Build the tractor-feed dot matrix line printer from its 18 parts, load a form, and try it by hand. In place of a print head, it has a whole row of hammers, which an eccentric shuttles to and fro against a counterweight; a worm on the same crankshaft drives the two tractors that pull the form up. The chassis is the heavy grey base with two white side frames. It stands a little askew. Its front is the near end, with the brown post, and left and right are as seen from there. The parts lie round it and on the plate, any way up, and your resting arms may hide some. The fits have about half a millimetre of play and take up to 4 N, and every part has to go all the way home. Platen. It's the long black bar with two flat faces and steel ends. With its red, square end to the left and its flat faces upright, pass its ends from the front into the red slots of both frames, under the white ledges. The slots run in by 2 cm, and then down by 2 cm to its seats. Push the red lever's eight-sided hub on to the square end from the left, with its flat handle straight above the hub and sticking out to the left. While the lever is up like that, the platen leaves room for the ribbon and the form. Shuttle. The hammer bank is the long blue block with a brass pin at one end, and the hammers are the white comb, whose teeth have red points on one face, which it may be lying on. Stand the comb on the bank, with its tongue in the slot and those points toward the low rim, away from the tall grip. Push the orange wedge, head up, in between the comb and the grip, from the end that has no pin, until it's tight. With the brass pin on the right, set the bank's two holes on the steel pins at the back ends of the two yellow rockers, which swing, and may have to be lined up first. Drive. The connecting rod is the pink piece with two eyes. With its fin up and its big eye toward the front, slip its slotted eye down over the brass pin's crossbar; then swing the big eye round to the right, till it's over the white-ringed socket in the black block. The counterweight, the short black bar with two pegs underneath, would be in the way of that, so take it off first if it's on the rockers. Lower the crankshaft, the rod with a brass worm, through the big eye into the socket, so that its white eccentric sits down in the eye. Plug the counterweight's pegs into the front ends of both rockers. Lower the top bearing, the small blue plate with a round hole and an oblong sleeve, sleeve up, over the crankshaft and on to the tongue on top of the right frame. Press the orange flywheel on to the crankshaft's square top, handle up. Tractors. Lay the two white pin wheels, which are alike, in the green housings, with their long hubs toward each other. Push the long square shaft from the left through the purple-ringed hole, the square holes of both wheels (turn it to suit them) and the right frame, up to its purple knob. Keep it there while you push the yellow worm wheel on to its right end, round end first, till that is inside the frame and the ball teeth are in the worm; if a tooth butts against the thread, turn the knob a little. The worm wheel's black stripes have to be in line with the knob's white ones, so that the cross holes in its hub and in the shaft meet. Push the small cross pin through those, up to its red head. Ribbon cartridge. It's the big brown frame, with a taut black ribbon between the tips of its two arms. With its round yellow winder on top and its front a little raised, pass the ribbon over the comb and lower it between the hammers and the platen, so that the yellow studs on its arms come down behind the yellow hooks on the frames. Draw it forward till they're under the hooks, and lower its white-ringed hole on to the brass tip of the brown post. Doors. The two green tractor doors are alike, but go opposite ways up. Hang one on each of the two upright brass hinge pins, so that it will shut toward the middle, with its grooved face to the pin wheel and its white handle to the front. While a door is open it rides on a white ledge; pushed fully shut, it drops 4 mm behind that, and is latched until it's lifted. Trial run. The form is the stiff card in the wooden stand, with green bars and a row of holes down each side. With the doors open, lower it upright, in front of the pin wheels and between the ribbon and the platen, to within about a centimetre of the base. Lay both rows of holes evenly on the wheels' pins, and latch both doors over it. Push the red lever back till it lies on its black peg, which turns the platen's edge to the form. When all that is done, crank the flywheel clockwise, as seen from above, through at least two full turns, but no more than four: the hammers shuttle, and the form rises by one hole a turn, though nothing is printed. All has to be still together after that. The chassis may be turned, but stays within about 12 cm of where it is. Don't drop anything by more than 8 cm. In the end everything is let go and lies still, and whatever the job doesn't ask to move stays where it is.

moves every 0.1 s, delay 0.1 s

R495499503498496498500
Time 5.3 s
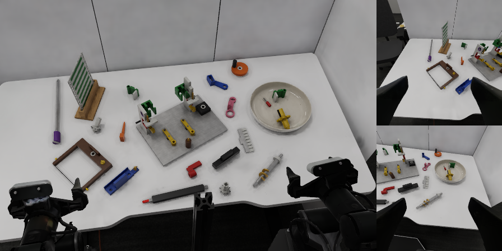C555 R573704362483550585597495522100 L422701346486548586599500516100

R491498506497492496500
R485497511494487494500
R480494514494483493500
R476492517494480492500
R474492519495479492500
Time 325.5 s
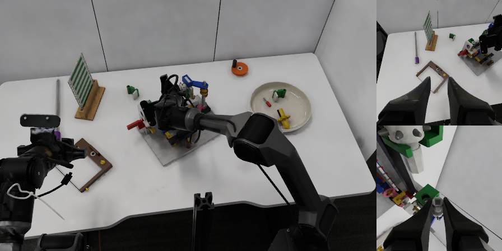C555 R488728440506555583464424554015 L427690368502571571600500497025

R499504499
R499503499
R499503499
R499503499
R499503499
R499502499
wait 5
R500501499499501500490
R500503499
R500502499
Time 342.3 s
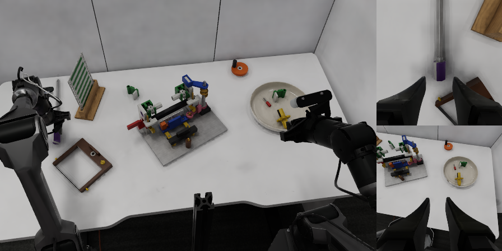C555 R563691383477572566595502531024 L392752414500600500598500517041

L501515500
L500514502
L499513502
L499510502
L499509502
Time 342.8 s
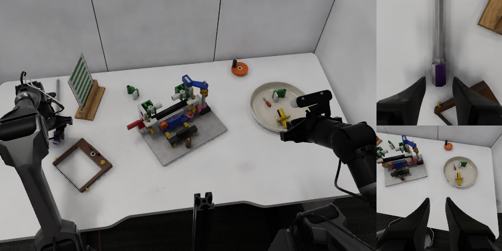C555 R563690383477572566595502531024 L392757413501600498598499517041

L500509502
L500510501
L500510501
L500508501
L499505502
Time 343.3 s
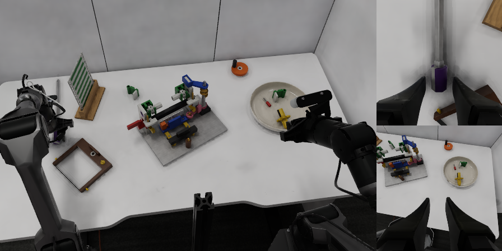C555 R563690383477572566595502531024 L392760413501600498598500517041

L499502502
L500501502
L500501502
L500501502
hold
hold
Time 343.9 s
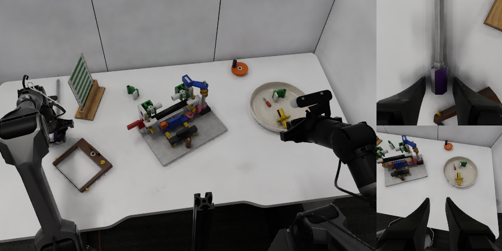C555 R563690383477572566595502531024 L392761414501600499598500517041

hold
hold
L500501499499500500460
L500500500499500500460
L500500500499500500474
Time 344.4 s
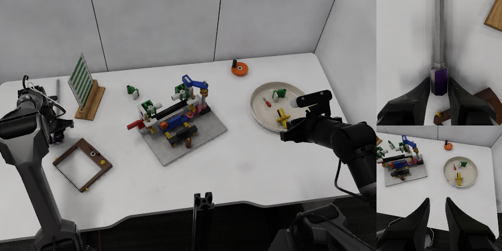C555 R563690383477572566595502531024 L392761414500600499598500517025

L500500500500500500477
L500500500500500500477
L500500500500500500477
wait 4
R497500513503500499500 L500487501
R494500526506500498500 L500474502
R490500538509499498500 L499462503502501501490
R487502545510498498500 L499454504504502502490
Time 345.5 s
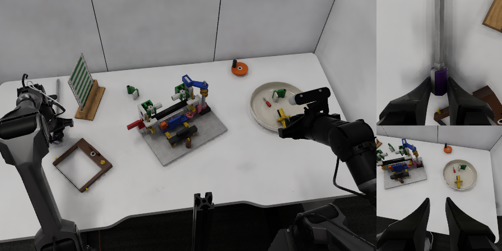C555 R563690385477570567595501531024 L392760414501600498598499517024

R487505542510498497500 L499454505505503503490
R483507541510496497475 L501455501505507504490
R480507541511495497475 L502456497505510506490
R479507538510495498490 L503458495506511507490
R475509536510493499500 L503461492506512508490
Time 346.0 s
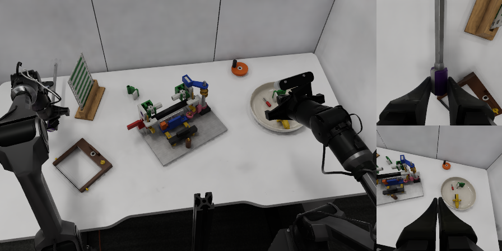C555 R556690404476560577594494534000 L392743415497600504599503512024

R471511534511491499500 L504464489505514509490
R471511530510491499500 L504468489505513509490
R467513526510490499500 L504470489505514509490
R464513523510488500500 L504470488506515509490
R465513519509488501500 L504473490506514509490
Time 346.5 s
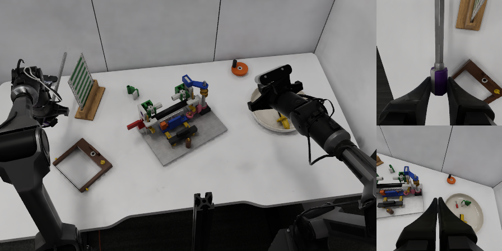C555 R545694417469550581590489542000 L395730410488599510599513495024

R463515514508487501500 L503473491507514510490
R460517511508486502500 L504473491507514510490
R463516508507487502500 L503475492507513509490
R461517503506485503500 L503475491507514510490
R458518499505484504500 L503476490507515510490
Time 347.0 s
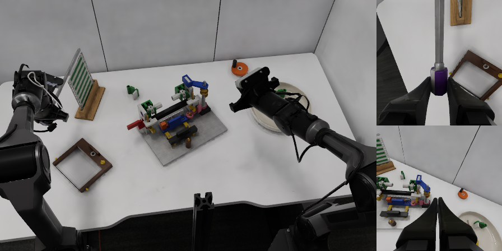C555 R531699423455540580583486554000 L397721405479596518594524478024

R461518496504485505500 L503478491506513510490
R461519492504484506500 L503479491507514510490
R460520488503483506500 L504479489507514511490
R464518487502485505500 L503481491507513510490
R464519482501484506500 L502481490507513511490
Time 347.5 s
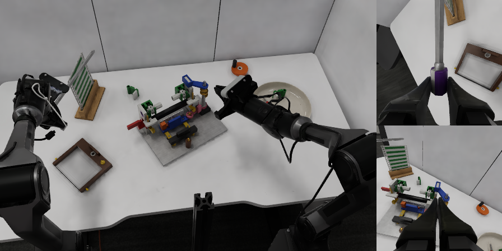C555 R518705422439533572573488567000 L399715400473592527586536465024

R463520479501483508500 L501482488507514512490
R468519479500484507500 L501484490506512510490
R469518475499484508500 L500485489506513512490
R468519471498483509500 L500486488507514514490
R475515475498486507500 L500488491507511512490
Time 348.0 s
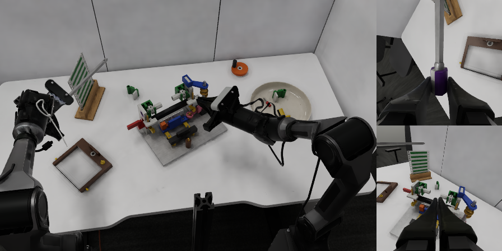C555 R504712416422524558558494581000 L400710393465586538572550452024

R479514475498487507500 L498491490507511513490
R481513475497488507500 L497492489508512515490
R486510480497490505500 L494500489509512518490
R491507485498494503500 L492506491509511519490
R495505490499496501500 L494516497509509515490
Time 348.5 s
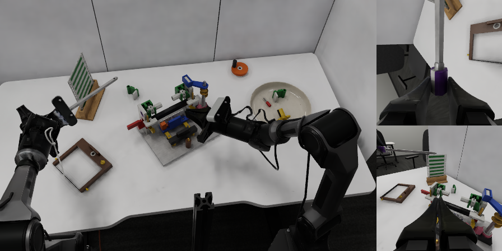C555 R497715409413518545546500589000 L399711387455575549551566445024

R497505492 L497523501508508512490
R498505493 L503529504507507506490
R498505494 L508533504506507502490
R498504494 L508525504504506499490
R499503496 L511523501502505497490
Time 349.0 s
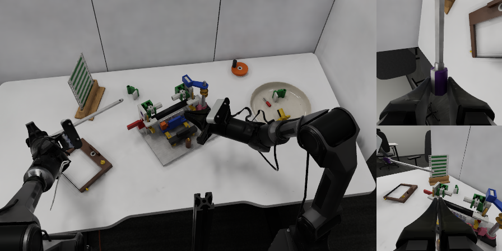C555 R496716408412518544545501589000 L398723386451565558536576445024

R499501498 L511520500501505496490
R500501499 L510522498500504495490
L510519498499504496490
L507513498500502497490
L505510497500501497490
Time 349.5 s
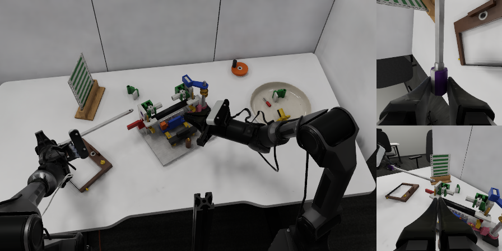C555 R496717407411518543544501590000 L402731385458567561536574443024

L504509497499501497490
L504510497499501497490
L504509497499501497490
L504509497
L504509496499501498490
